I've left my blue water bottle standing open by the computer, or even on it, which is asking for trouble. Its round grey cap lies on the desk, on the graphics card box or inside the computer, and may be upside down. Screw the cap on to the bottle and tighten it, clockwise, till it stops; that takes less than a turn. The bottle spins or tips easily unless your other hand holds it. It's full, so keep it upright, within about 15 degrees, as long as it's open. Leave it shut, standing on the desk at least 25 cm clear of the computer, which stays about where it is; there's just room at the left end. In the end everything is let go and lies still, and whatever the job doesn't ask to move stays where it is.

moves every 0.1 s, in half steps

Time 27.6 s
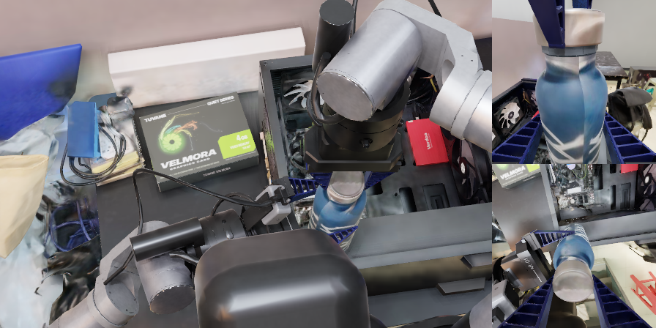C567 R536729340500600500600500501051e585655304 L541750341594504534534500406071e427772281

R502504500500600500500
R502504500500598500500
R502504500500598500500
R502502500500598500500
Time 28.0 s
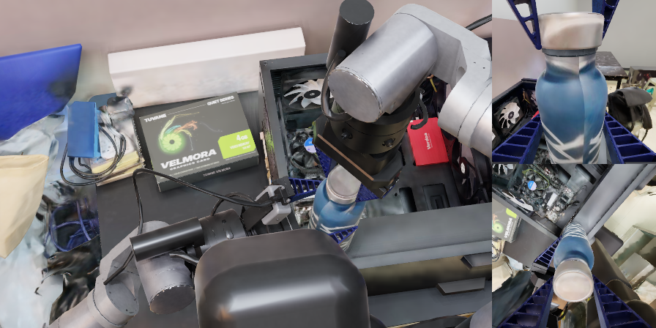C567 R536730340500600500567500425051e584652297 L541750341594504534534500406071e427772281

R502502500500600500500e499490476
R502502500500600498500e497490474
R502502500500598500500
R502502500500598500500
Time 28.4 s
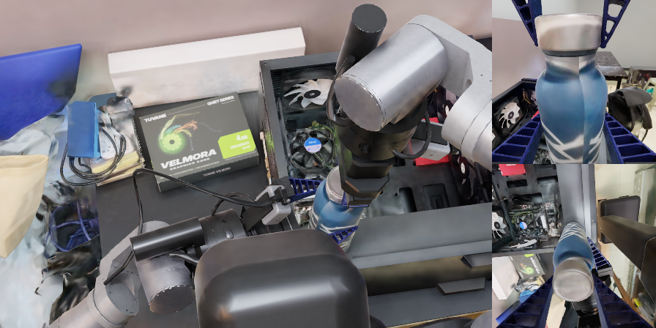C567 R536730340500600500497500400052e582649291 L541750341594504534534500406071e427772281

R502502500500598500507
R502502500500600500500
R502502500500600500500e487492477
R502502500500598500500e490494483
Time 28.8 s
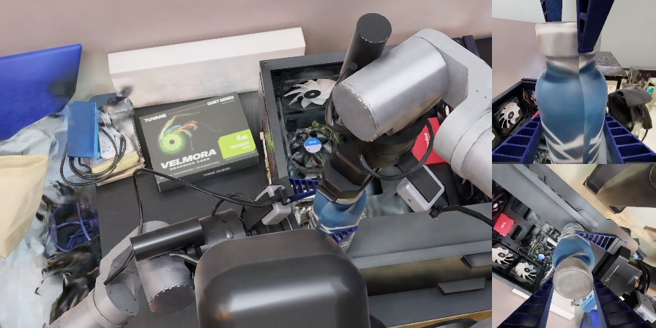C567 R536730340499600500429499430052e576646285 L541750341594504534534500406071e427772281

R502502498500596500500
R502502500500598498500
R502502500500556498500e483496490
R502502500500514500500e511502505
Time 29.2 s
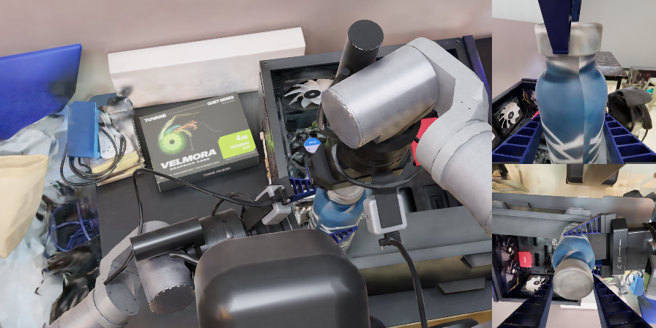C567 R536730340500600500403500475052e571644281 L541750341594504534534500406071e427772281

hold
hold
hold
R500502500500528500506
R500502500500560500500
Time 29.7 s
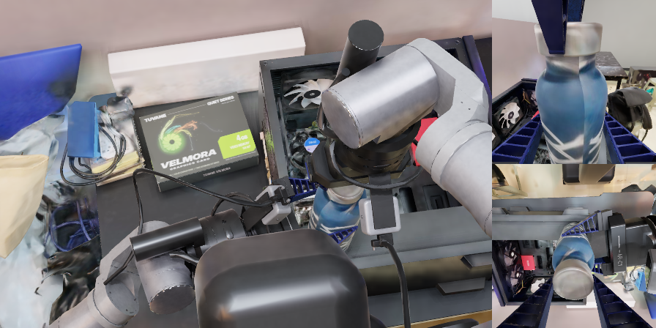C567 R536730340499600500402499483052e570644281 L541750341594504534534500406071e427772281

R500502500500540500500
R502502498500510500500e509502505
Re517502510
hold
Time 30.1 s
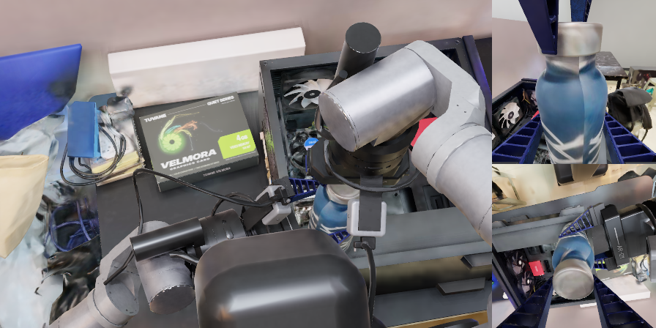C567 R536730340499600501400499500052e569644280 L541750341594504534534500406071e427772281

hold
hold
R500502498498500498516
R500500498498500498516
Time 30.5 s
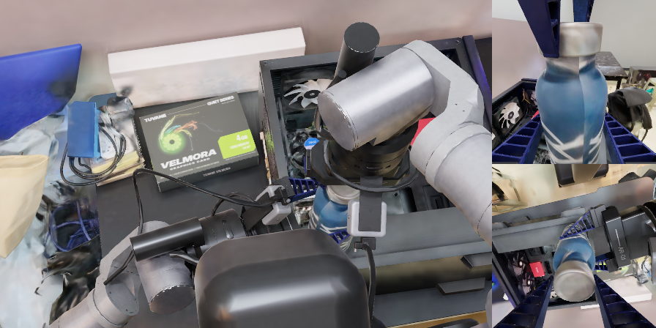C567 R536731340500600500400500500062e569644280 L541750341594504534534500406071e427772281

R498498502500500500511
hold
hold
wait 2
R500488500500500500507
